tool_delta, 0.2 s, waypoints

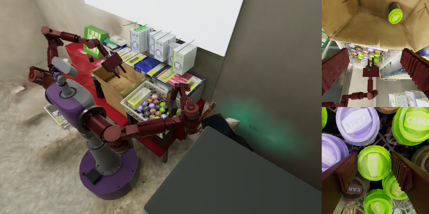R 68 1048 837, -11 99 5, -16 -6 98, 43. L -319 864 1096, 55 78 -29, 47 0 88, 71. Camera 1137, 0 76 65, 100 0 0

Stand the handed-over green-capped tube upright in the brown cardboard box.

R512499436500500501492 L501500500500500500499
